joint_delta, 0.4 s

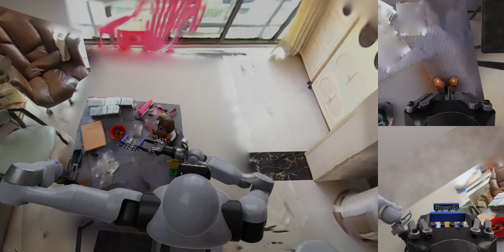R joints -24 68 -41 101 73 -6 -12, 375 279 246, 20 98 6, 84 -14 -52, 71. L joints 66 25 30 -91 -13 -20 25, 174 651 26, 0 0 -100, -100 -1 0, 7. Camera -130 -1 1291, 52 3 -86, 8 -100 1

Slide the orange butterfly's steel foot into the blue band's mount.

R469493517519555498525484 L500500499500500500501493
